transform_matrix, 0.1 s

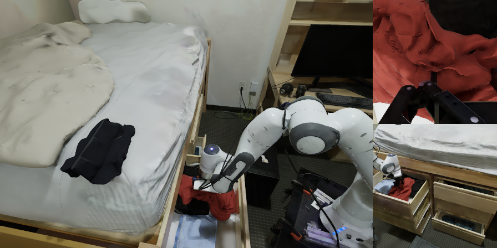R 592 132 -503, 4 2 -100, 90 44 5, 70. Camera 340 667 484, 43 -62 -65, -82 -57 0
matrix: -0.436 0.899 0.041 0.592 0.900 0.435 0.021 0.132 0.001 0.046 -0.999 -0.503; gripper: 0.070

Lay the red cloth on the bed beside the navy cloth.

matrix: -0.438 0.898 0.044 0.594 0.899 0.438 0.023 0.132 0.001 0.050 -0.999 -0.505
